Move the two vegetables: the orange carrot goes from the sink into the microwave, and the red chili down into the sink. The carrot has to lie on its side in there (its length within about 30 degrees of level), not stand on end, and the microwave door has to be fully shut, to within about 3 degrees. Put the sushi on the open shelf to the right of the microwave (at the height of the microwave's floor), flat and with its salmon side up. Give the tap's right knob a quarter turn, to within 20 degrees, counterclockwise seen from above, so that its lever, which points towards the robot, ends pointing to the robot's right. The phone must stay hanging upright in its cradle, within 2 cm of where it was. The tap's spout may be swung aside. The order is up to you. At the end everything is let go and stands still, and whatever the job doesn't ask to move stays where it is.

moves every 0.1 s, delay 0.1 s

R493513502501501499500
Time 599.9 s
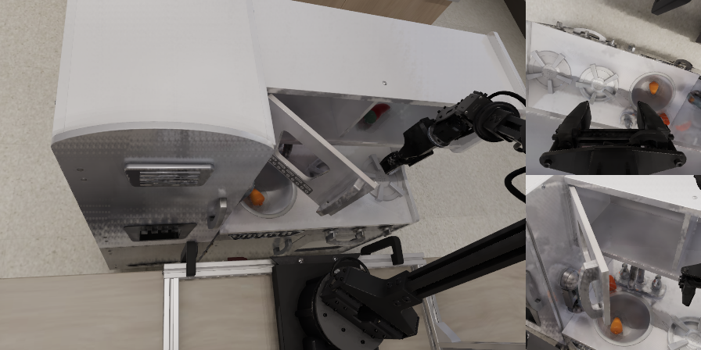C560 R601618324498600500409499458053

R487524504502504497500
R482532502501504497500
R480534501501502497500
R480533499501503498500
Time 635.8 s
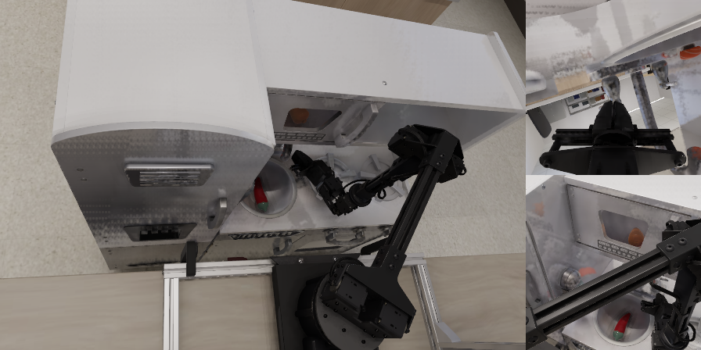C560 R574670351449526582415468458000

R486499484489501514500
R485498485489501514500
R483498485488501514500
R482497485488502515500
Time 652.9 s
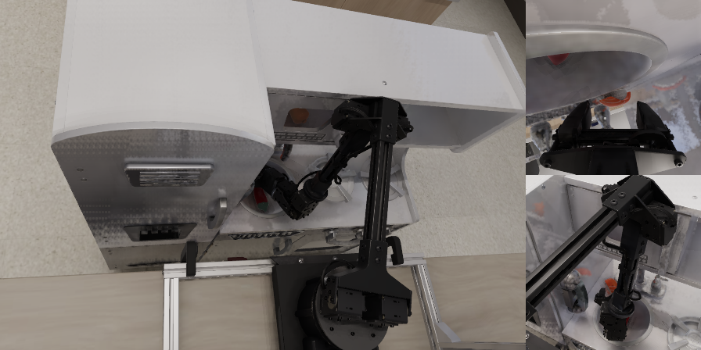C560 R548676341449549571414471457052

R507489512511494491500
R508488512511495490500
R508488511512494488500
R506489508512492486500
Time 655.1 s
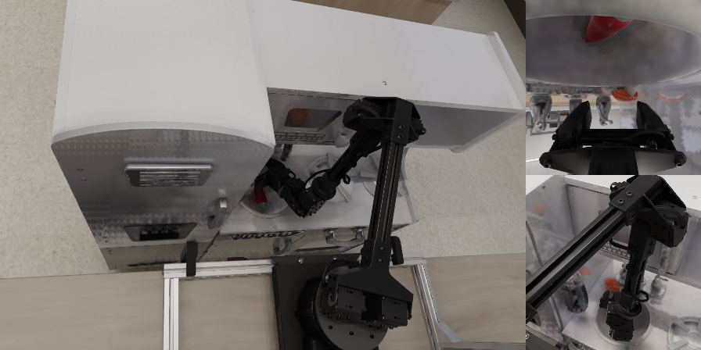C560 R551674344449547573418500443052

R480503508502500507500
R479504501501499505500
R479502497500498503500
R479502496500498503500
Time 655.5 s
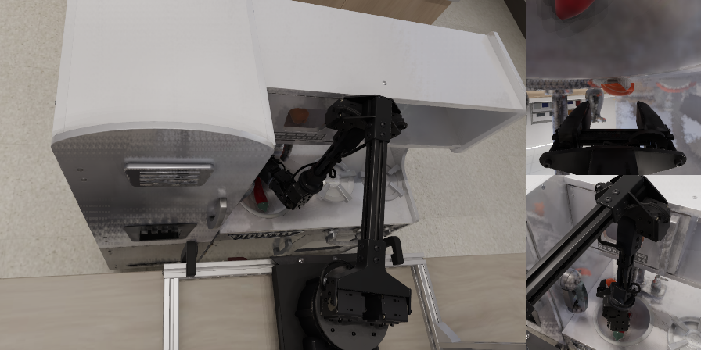C560 R543673348445539574419496441052

R481501497500498502500
R487502497
R494506498497500499500
R499509500495501498500
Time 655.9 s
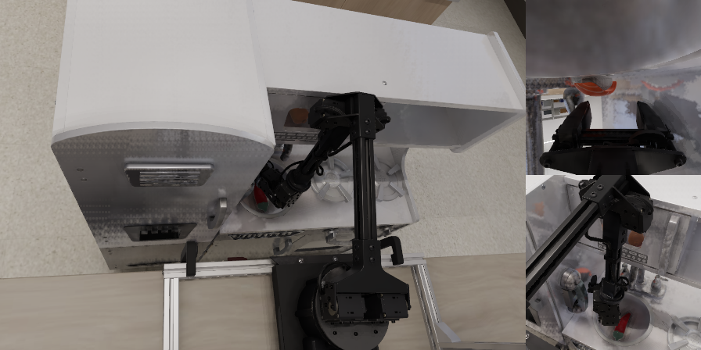C560 R537672347442537573421496439052

R499512499494500497500
R499512499494500497500
R499508499495501498500
R498509498495500498500
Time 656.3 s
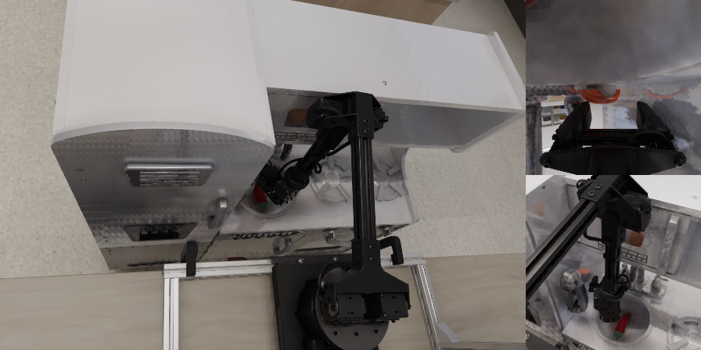C560 R537675349443542571421496439052

R498510499495500497500
R498509500495500497500
R498509499495501498500
R499507499496501499500
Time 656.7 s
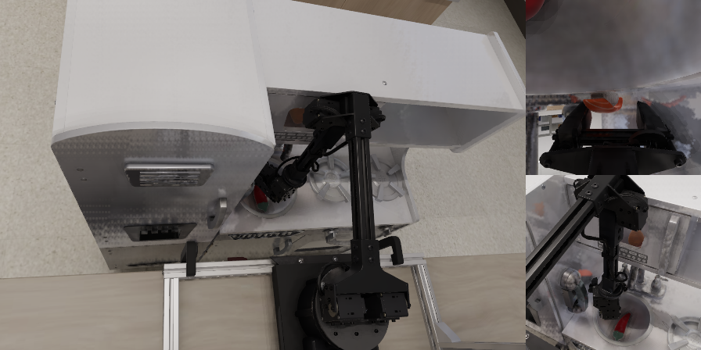C560 R536677349444548568421495439052

R500505498
R500504497
R500504497
R500504497
R500503498
R501503498
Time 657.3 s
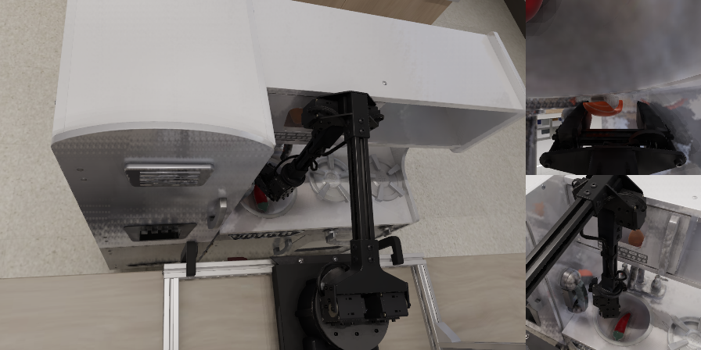C560 R536678349445549567421495439052

R501502498
R500502499
hold
hold
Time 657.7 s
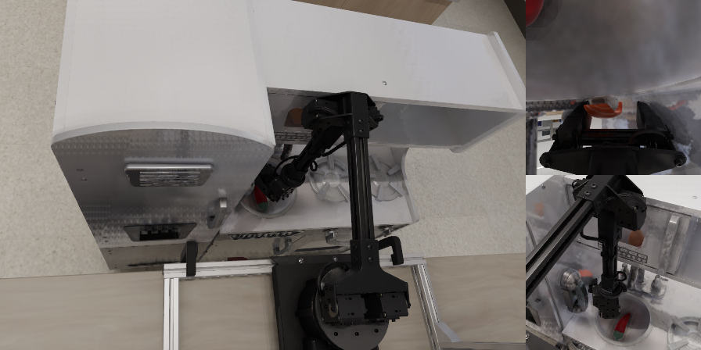C560 R536678349445550567421494439052

R500500500500500500460
R500500500500500500460
R500500500500500500461
R499499500500500500474
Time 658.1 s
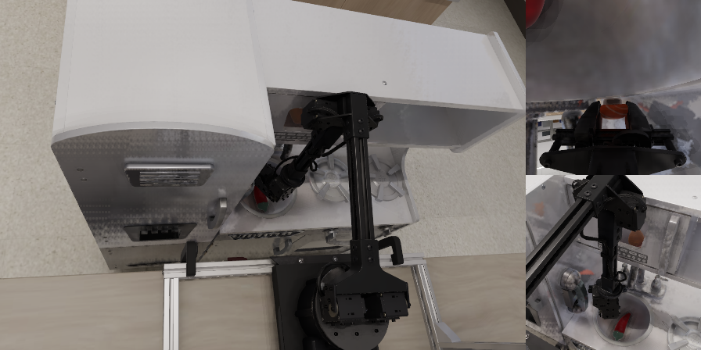C560 R536679349445550567421494439027

R500499500500500500474
R500500500500500500474
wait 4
R503494497504500503490
R505488495508500505490
R511489495505494506490
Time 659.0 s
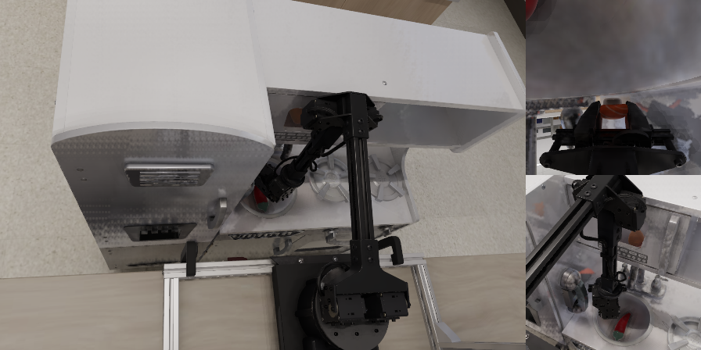C560 R535677349444546569421494439027

R517493495500488506490
R527497494499490504490
R532499492499493501490
R534498489500503496490
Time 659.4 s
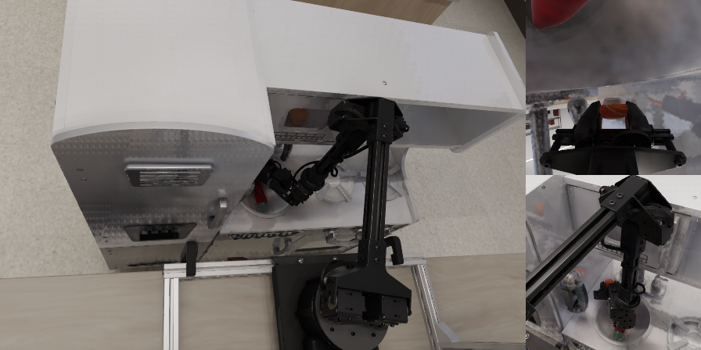C560 R542675345432541560431489429027

R535496489502511494490
R521497490501508496490
R519495492502508496490
R521492494504510495490
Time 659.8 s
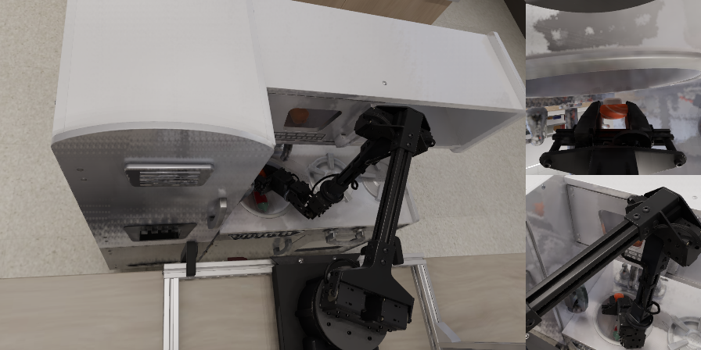C560 R553676340440546565424492436027

R520493492503510496490
R516493494501508497490
R513493495500505497490
R511493497501503498490
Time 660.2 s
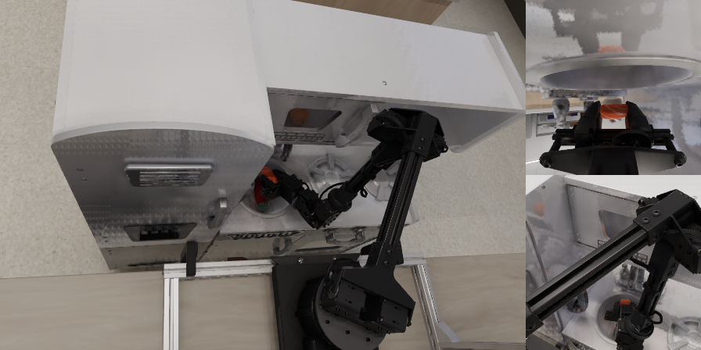C560 R559674337450547572417496445027

R510494497500503498490
R509495497500503498490
R508495498
R508495497500502498490
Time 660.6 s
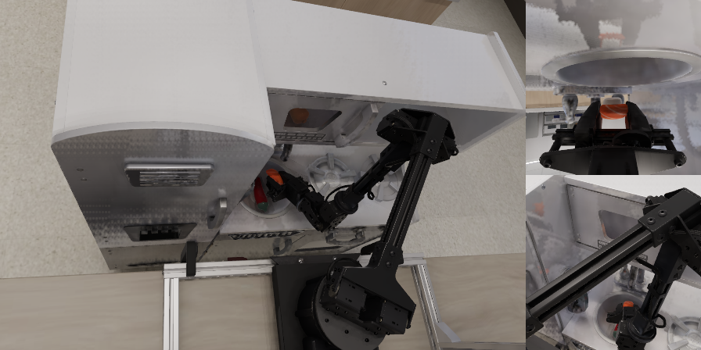C560 R562673336453548574415497448027

R508495497500502498490
R505496499
R503498500
R501498500
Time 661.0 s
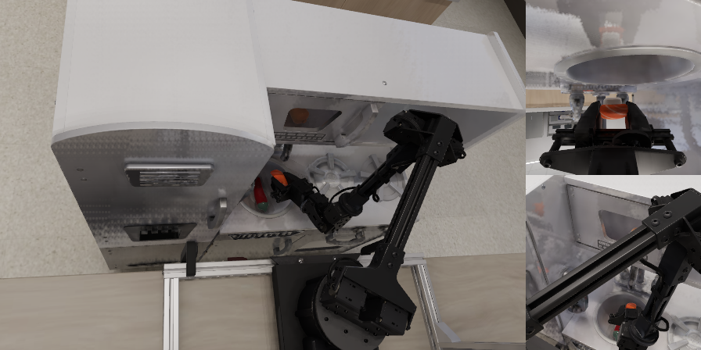C560 R564672335455549575413497450027

R501498500
R502498500
R502498500
hold
hold
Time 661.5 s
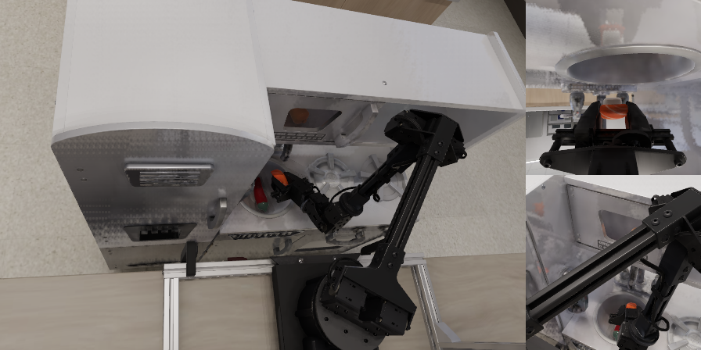C560 R564672335456549575413498450027

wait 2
R515487497497506498490
R530474494494512496490
R540465499494517494490
R541463502494518494490
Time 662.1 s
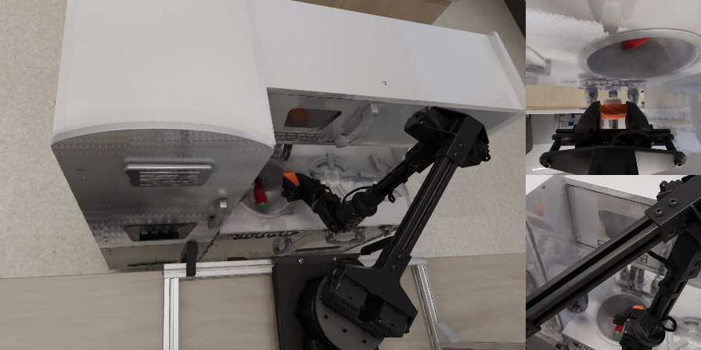C560 R572666334466556576409500459027

R538461501494517495490
R538459501494518495490
R537458500495519494490
R535456499496519494490
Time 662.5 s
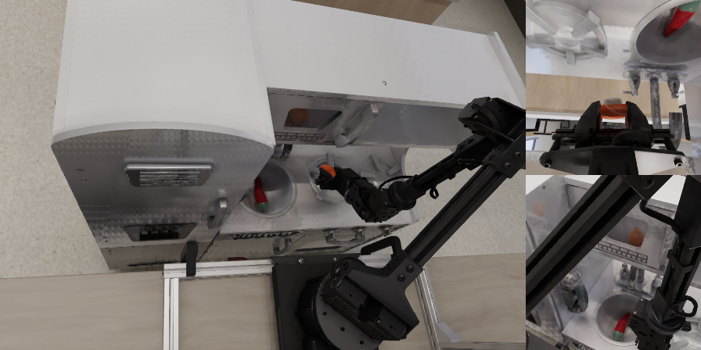C560 R587651334490566575402506482027

R529455495499518496490
R525453492502518496490
R517457497505516498490
R510459506508513499490
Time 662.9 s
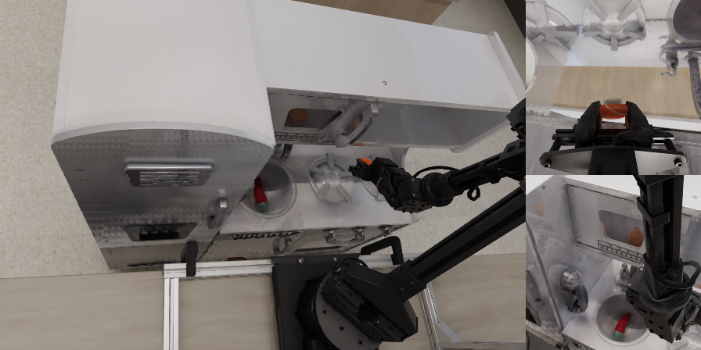C560 R599634331513567573401512506027

R508468519509509501490
R508475530510507502490
R507485538510505503490
R507491538510504503490
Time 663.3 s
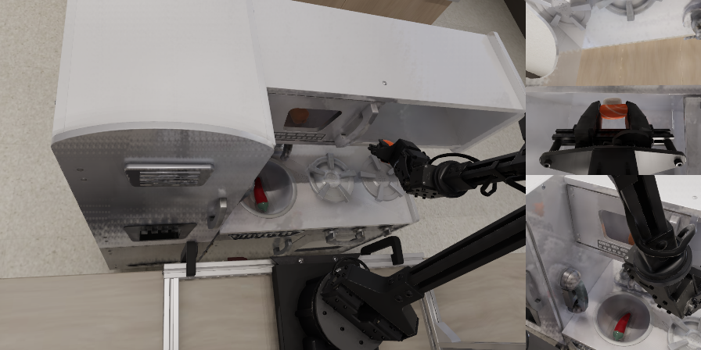C560 R603622338523559577403509522027

R505497531507503503490
R501502518503502503490
R501506514503501503490
R502510514503501503490
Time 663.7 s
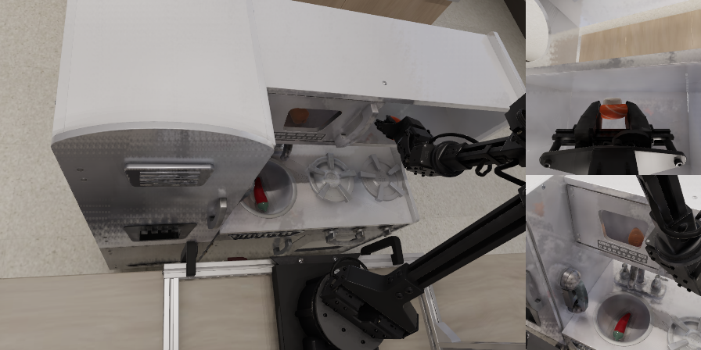C560 R606620348525553581404505527027

R502512514502502503490
R501509512502502502490
R500505509
R500505507
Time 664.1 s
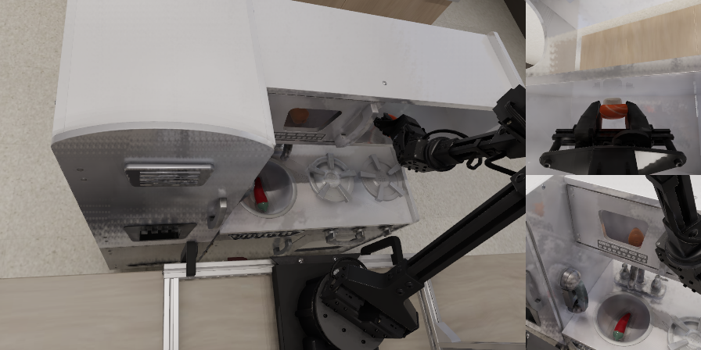C560 R607623351526552581404502529027

R500505508
R500506508
R500506508
R500506508
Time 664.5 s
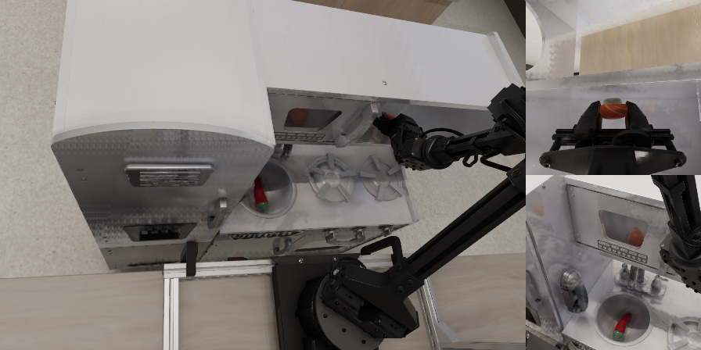C560 R607625353526552581405502530027

R499504506
R499502504
R499500504
R498500504
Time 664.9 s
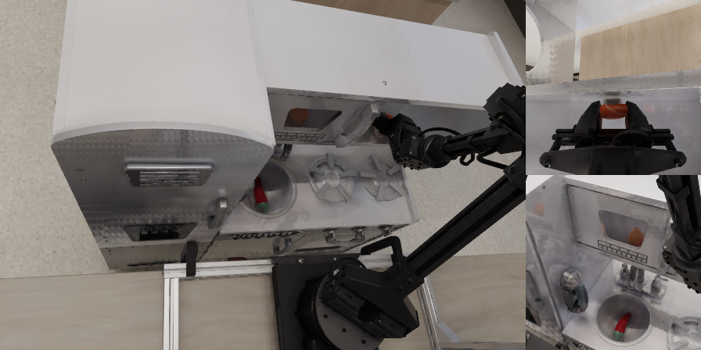C560 R608626354526552581405501530027

R499501503
R499501503
R499500503
R499500502
hold
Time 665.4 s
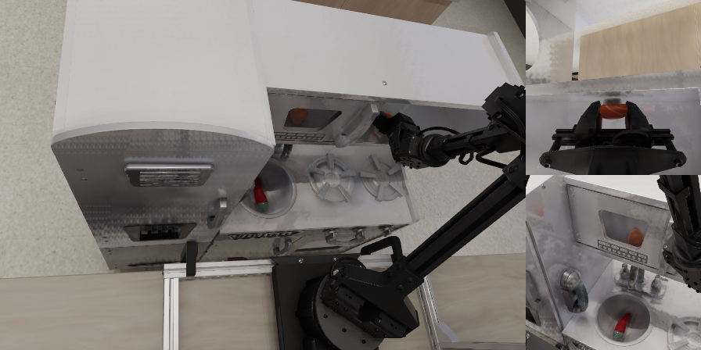C560 R607626355526551582404501529027

hold
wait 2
R500500500501500500527
R500500500501500500527
R500501499500500500523
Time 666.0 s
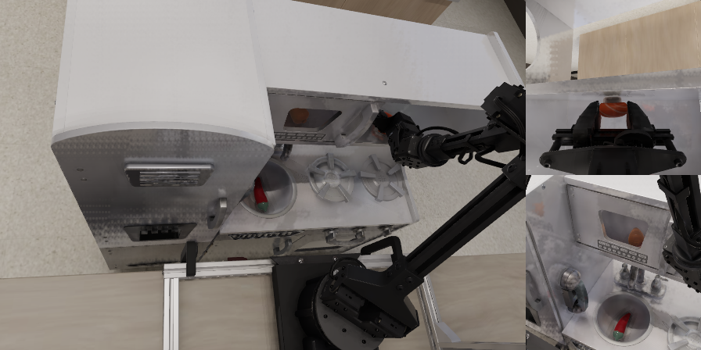C560 R607626355526550582404501529039

R500501499499500500505
hold
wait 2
R497492492
R495483485
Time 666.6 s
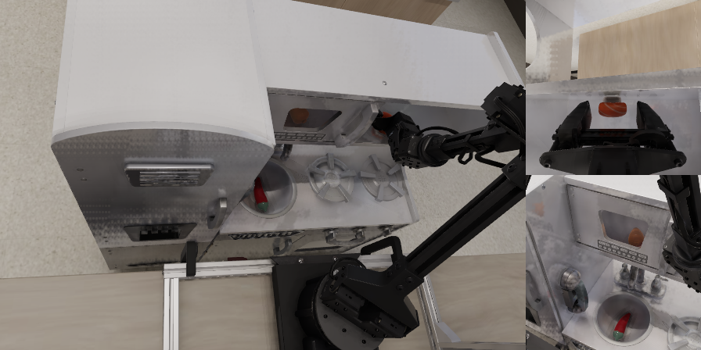C560 R607626355526551582404501529052

R495481475498500501500
R496480473497499501500
R498488480
R500493482498500500500
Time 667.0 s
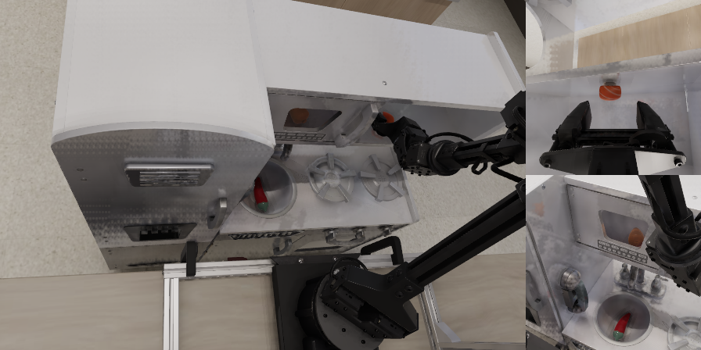C560 R605620347524553581404500528052

R498497481497500501500
R499497480496500501500
R499497484497500500500
R499497487
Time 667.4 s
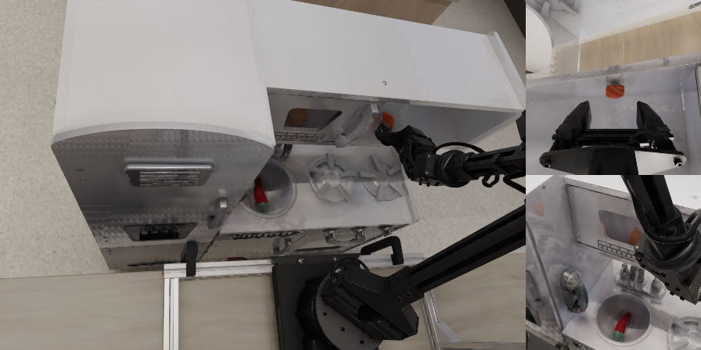C560 R604619341524556579404500528052

R498498489498500500500
R499498490
R499498491498499500500
R500498490
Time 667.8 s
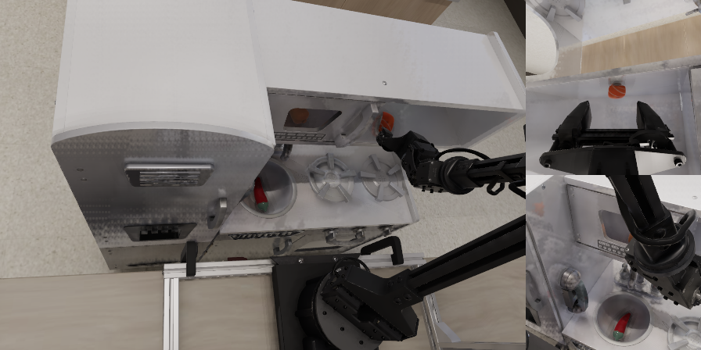C560 R604618338524558578404501528052

R499498491498500500500
R500498494
R499499496
R500499497
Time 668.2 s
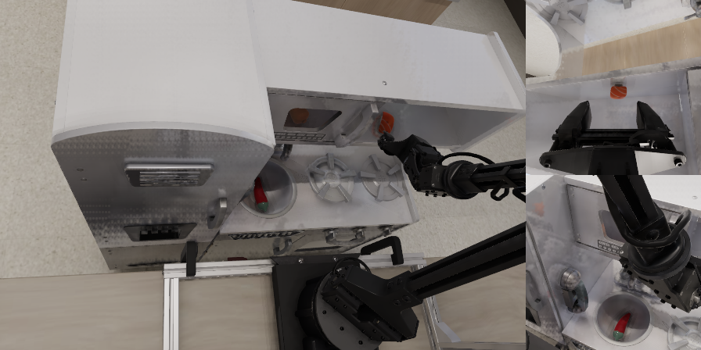C560 R604618335524559577404501529052

R500500498
R500500498
R500499498
R500500498
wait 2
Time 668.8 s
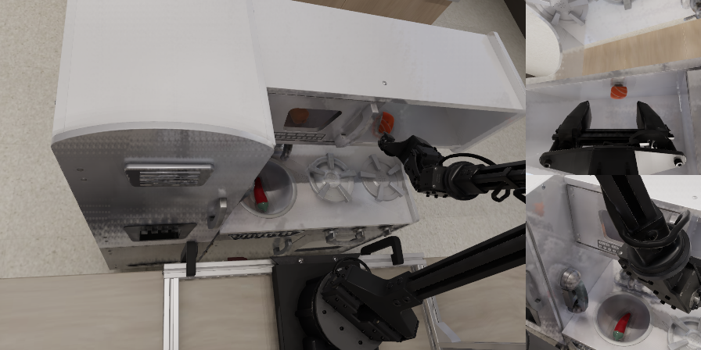C560 R604618335524559577404501529052

hold
hold
hold
hold
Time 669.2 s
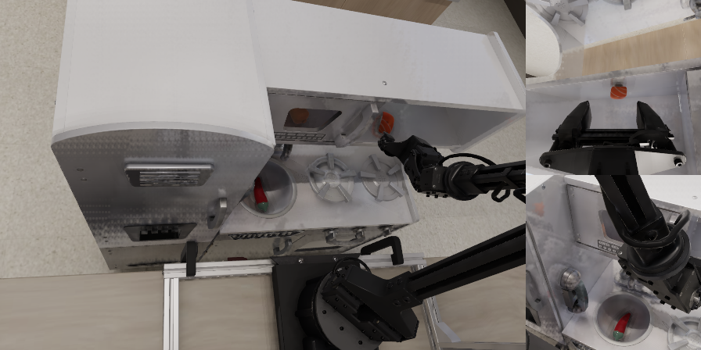C560 R604618335524559577404501528052

hold
hold
hold
hold
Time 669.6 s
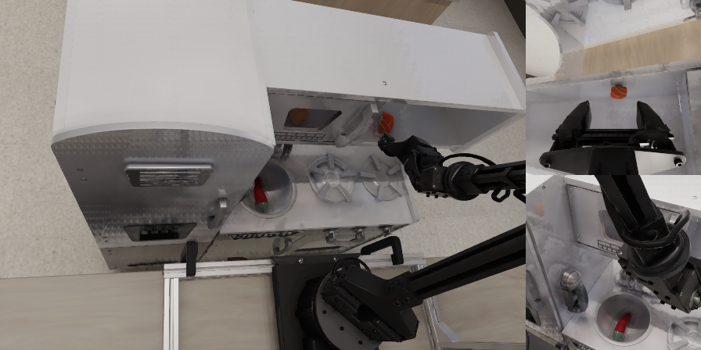C560 R604618335524559577404501528052

hold
hold
hold
hold
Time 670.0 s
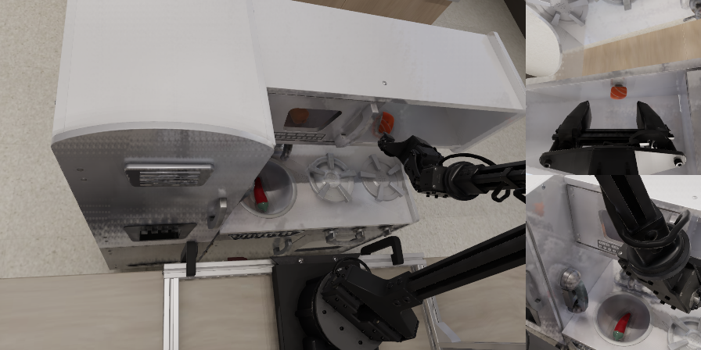C560 R604618335524559577404501528052

done
